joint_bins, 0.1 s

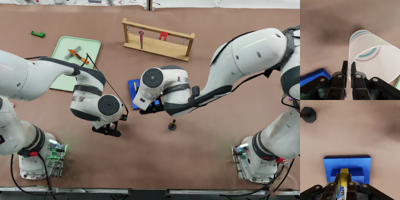R joints 46 13 24 -127 -33 143 -95, 213 4 142, 25 4 -97, -22 98 -2, 13. L joints -55 -7 -23 -157 25 146 91, 129 170 112, 27 9 -96, 17 98 14, 6. Camera -262 6 1100, 44 -1 -90, 1 -100 2

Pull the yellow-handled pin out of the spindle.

128 127 128 127 128 128 129 0 128 128 128 128 128 128 128 0
